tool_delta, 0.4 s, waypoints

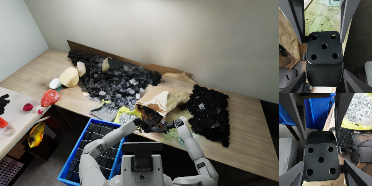R 226 1238 611, -81 58 1, 3 3 100, 60. L 161 1241 608, 71 70 2, -1 3 -100, 55. Camera 1389, 2 76 65, 100 -3 0

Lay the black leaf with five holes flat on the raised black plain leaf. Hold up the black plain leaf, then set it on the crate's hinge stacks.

R497500503500500500481 L500499499499500500481
